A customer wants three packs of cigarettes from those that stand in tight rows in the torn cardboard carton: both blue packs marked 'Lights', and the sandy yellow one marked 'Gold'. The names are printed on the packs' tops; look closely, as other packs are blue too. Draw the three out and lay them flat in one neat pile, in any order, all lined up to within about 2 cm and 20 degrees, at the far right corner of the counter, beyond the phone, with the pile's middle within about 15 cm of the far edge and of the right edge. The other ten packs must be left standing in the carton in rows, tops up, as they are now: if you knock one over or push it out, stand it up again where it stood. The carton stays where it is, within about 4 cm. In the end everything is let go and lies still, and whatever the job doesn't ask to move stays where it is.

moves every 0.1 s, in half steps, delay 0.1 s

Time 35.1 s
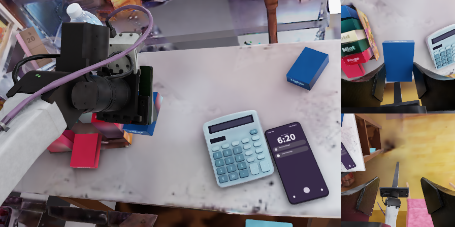C558 R598601302506589545599502484087 L447646331516586548596497473054

L635482553502514501490
L635486551500516502490
L631490544499516504490
L630494538497518507490
L624500529494518510490
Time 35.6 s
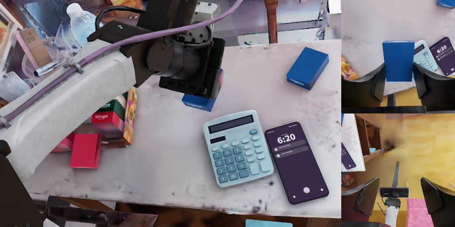C558 R598601302506589545599502484087 L477646340524587543590496456054

L620506522490518510490
L618508522491518512490
L618510520491518512490
L615518527494518510490
L608526531496516507490
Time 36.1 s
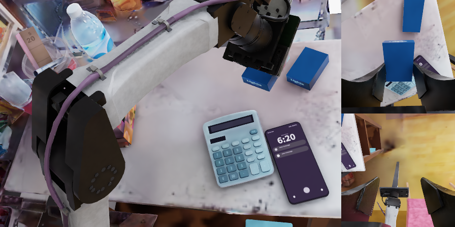C558 R598601302506589545599502484087 L507648348529588537582496443054

L579542531499510504490
L556554530499506504490
L522552513497504507490
L510540510497502507490
L500518502
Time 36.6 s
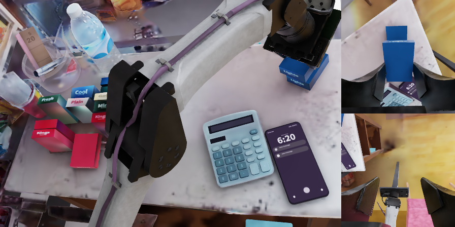C558 R598601302506589545599502484087 L523657354531589535579496439054

L501506504
hold
L503498503
hold
hold
L498504499
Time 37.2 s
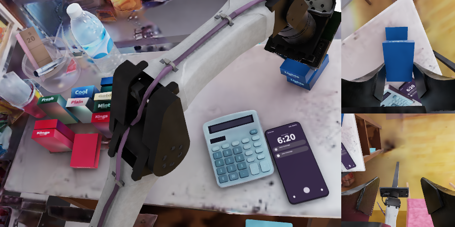C558 R598601302506589545599502484087 L523658355531588535579496439054

L495508495
L495506495
L497502497
hold
hold
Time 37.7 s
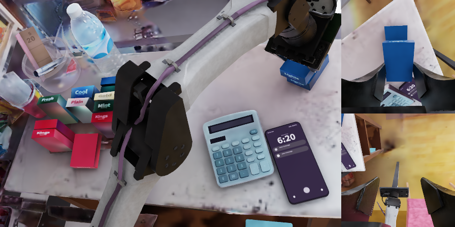C558 R598601302506589545599502484087 L523659354530589534579497438054

hold
hold
L496500499492500502490
L492502494484498504490
L507504513487498497490
L518510525490498492490
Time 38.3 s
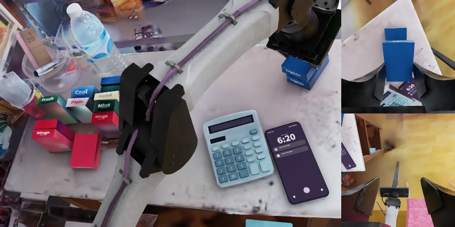C558 R598601302506589545599502484087 L524658355530589533578497438054

L521518528495498489490
L513522528500496490490
L489528507491496498490
L484524502492496500490
L489502507495496495490
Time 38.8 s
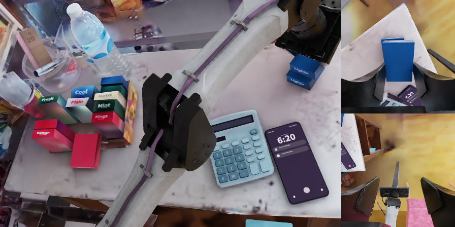C558 R598601302506589545599502484087 L528663358531589532578495437054

L492492510498496492490
L497474515502496489490
L500472516502496489490
L500460518503496487490
L500460518503496487490
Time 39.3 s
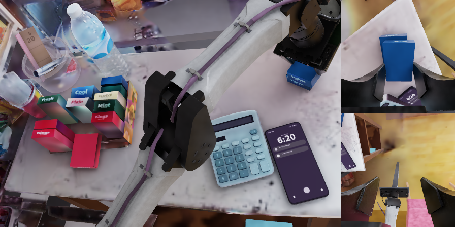C558 R598601302506589545599502484087 L527667357529591529578495437054

L499470513502496489490
L502470510504496491490
L507472503504498493490
L511478502503500493490
L508490500
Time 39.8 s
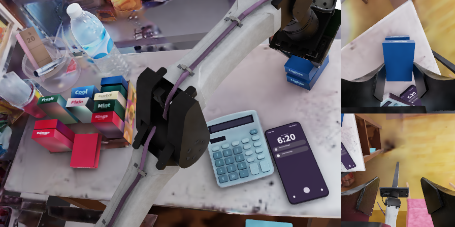C558 R598601302506589545599502484087 L526663359532590531579493439054

L503502497
L501508498
L500510498
L500510498
L500508498
L499512496
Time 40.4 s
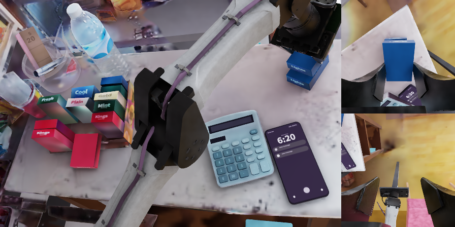C558 R598601302506589545599502484087 L527661360535588532578491438054

L497514495
L497518495
L497518495
L492528492496500509490
L488540493495498515490
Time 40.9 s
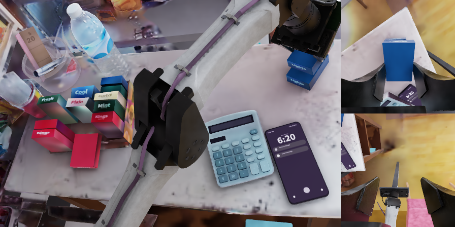C558 R598601302506589545599502484087 L527660360535588532578491438054

L493546496497498513490
L496548501499498513490
L490544494499498513490
L492540494498500511490
L492532494500500508490
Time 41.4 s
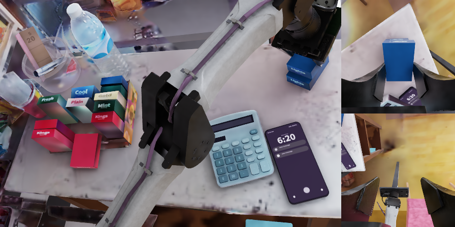C558 R598601302506589545599502484087 L527666359532590530579493439053

L500510502
L503504503
L503504503
L503504503
L503504503
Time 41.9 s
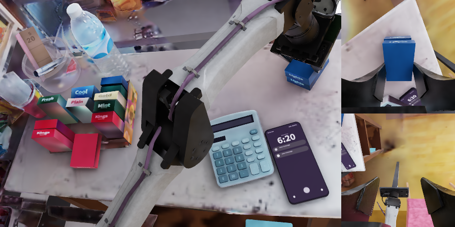C558 R598601302506589545599502484087 L526668359530591529579493439053

L503502503
L501502504
hold
hold
hold
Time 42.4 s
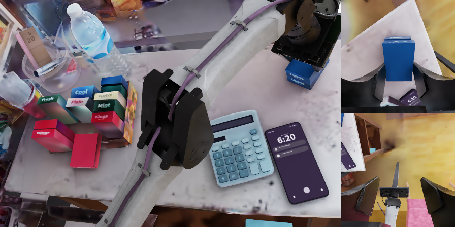C558 R598601302506589545599502484087 L526668359530590530579495439053

hold
hold
hold
L498502499499500502519
L498502499499500502519
L498502499499500502518
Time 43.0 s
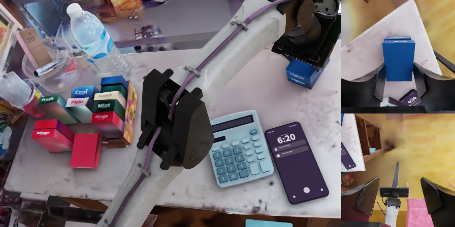C558 R598601302506589545599502484087 L527668359530590531579495439062

L497504497
L496510493
L496510493
L496506493
L499484494
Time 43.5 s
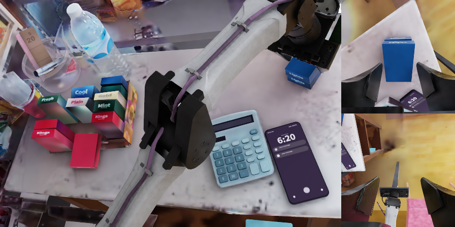C558 R598601302506589545599502484087 L526668359529591531579495439071

L499464496501500498500
L499430494508500492500
L493408487515498486500
L468368477528494477500
L462310488548490460500
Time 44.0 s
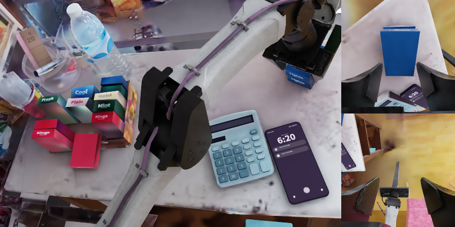C558 R598601302506589545599502484087 L521669354523594526579497439071

L435306505559482454500
L414336518563476453500
L381392509553472463500
L353434505543468472500
L345444497538468477500
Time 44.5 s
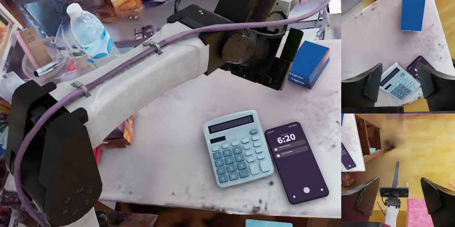C558 R598601302506589545599502484087 L500649343532583546583499445071

L348438490540470478500
L353434487542476478500
L352438483541480480500
L354452480537484483500
L357462476534490486500
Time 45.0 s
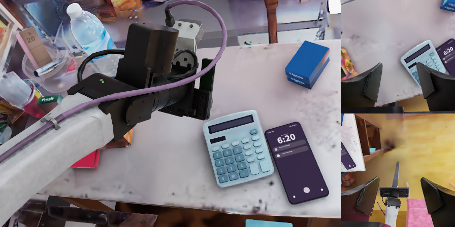C558 R598601302506589545599502484087 L466647335525574562593500462071

L366474471532498486500
L372478470532504486500
L374480472534508488500
L379482475537510489500
L373478482542508494500
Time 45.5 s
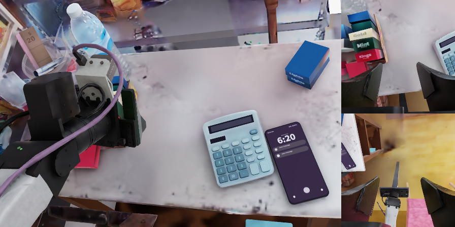C558 R598601302506589545599502484087 L432647327519566573597499476071

L368474487545508500500
L374484498549504507500
L382498505552502513500
L426532509544504512500
L453548509537504510500
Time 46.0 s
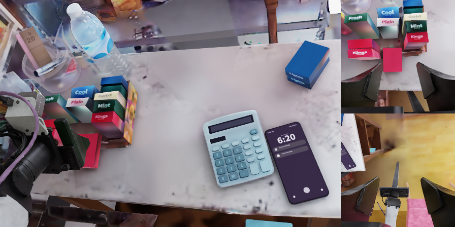C558 R598601302506589545599502484087 L402651322509554584600498491071

L489546507526506506500
L500532502519506504500
L498500509518506508500
L494484512518506508500
L494476512519506510500
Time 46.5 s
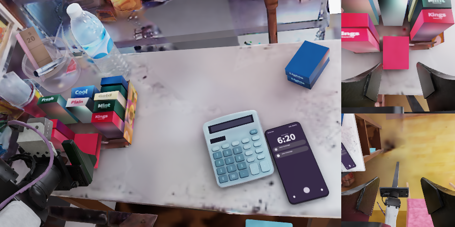C558 R598601302506589545599502484087 L400665320510552585599494492071

L498478509518504508500
L497480507516504507500
L499482506515504505500
L499480506513504505500
L499482506510504506500
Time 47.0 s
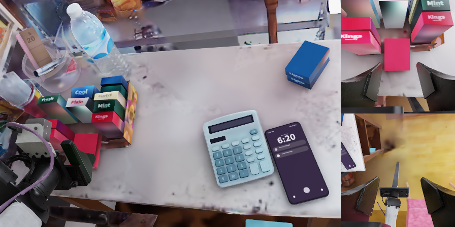C558 R598601302506589545599502484087 L400664320510549586599496491071

L499486504507502504500
L499494502
hold
L500504498
L500504498
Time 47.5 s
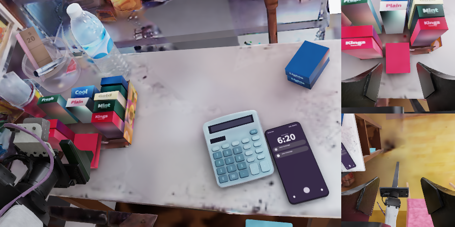C558 R598601302506589545599502484087 L400662322510545589599499489071

L500504498
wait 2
L494508501503500503500
L491514506510502506500
L489528505509502504500
L491532506509502502500
L492526508507502504500
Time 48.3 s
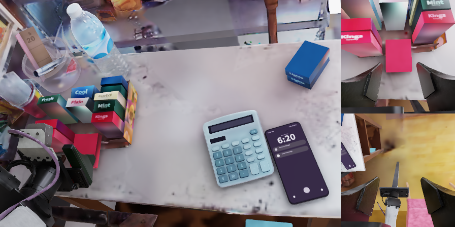C558 R598601302506589545599502484087 L399666321510545589599498490071

L494522510508502506500
L497520507505502503500
L500522502502502501500
L501510504
L499502504
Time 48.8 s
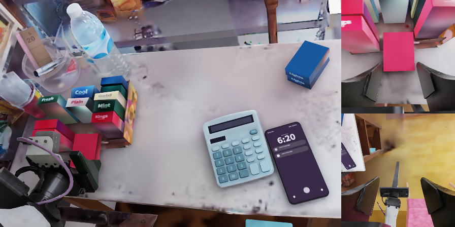C558 R598601302506589545599502484087 L399672320510544589599497490071

L497498505
hold
hold
L502504500
hold
